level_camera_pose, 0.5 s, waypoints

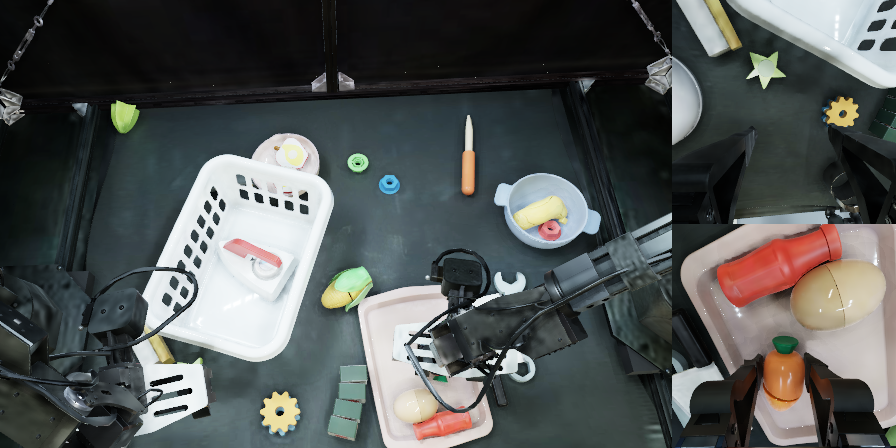R 130 774 165, 2 99 11, -99 0 13, 32. L -198 670 103, 14 95 27, 97 -19 18, 58. Camera 791, -2 90 44, 100 2 0
R533694291502599511401500513032 L450667276514595527597481518058

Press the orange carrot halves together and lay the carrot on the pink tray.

R532690290501599511401500512037 L446678278504590543599492509059
